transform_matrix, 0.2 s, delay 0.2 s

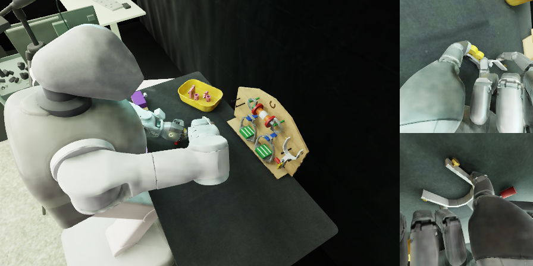R 445 43 17, -1 -1 -100, -84 -55 1, 70, tips -59 -57 202, -58 -142 201, -27 -79 96, -7 -82 91, 12 -87 82. L 387 129 47, 72 49 -49, 56 -83 -2, 30, tips -51 75 195, -51 116 195, -26 79 97, -7 82 92, 11 86 82. Camera 86 -554 926, 32 54 -78, 86 -51 0
right matrix: 0.549 -0.836 -0.009 0.445 -0.836 -0.549 -0.005 0.043 -0.001 0.011 -1.000 0.017; gripper: 0.070; thumb: -0.059 -0.057 0.202; index: -0.058 -0.142 0.201; middle: -0.027 -0.079 0.096; ring: -0.007 -0.082 0.091; little: 0.012 -0.087 0.082
left matrix: 0.415 0.557 0.719 0.387 0.262 -0.830 0.492 0.129 0.871 -0.016 -0.491 0.047; gripper: 0.030; thumb: -0.051 0.075 0.195; index: -0.051 0.116 0.195; middle: -0.026 0.079 0.097; ring: -0.007 0.082 0.092; little: 0.011 0.086 0.082

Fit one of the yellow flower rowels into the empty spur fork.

right matrix: 0.549 -0.836 -0.010 0.444 -0.836 -0.549 -0.006 0.043 0.000 0.012 -1.000 0.017; gripper: 0.027
left matrix: 0.416 0.563 0.714 0.386 0.255 -0.826 0.502 0.128 0.873 -0.027 -0.487 0.045; gripper: 0.000
